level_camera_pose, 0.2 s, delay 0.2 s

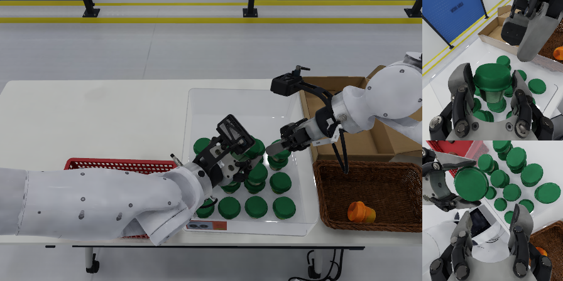R 133 523 353, -63 77 10, 61 42 67, 68. L 72 532 359, 69 25 68, 62 27 -74, 63. Camera 773, -1 82 57, 100 2 0
R533631338437577510561542567068 L518633340569525568562527426063

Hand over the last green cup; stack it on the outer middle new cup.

R534625339436577505560546565066 L523633340569525568562527426053
